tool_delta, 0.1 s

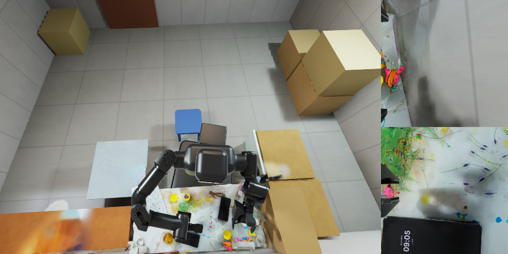R -51 1438 -59, -2 100 0, -16 0 -99, 17. L 320 1285 -99, -15 57 -81, -98 0 19, 105. Camera 1494, 0 90 44, 100 0 0

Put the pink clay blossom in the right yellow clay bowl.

R471453500501501507496
